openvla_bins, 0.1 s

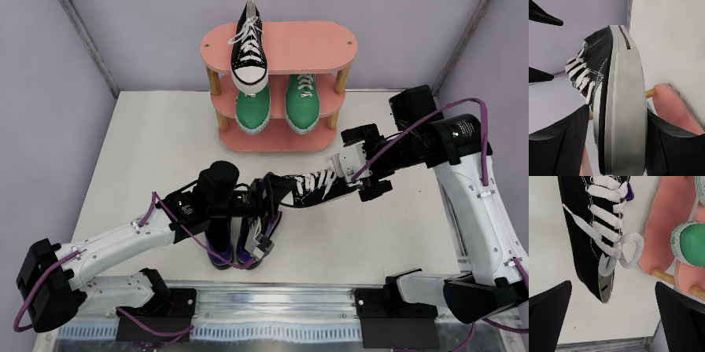R 193 -22 745, -61 21 77, -28 -96 3, 88. L 52 33 781, 93 5 36, -34 47 81, 48. Camera 947, -2 -51 -86

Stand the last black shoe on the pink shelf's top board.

139 128 127 131 135 141 254 126 126 129 126 122 122 14
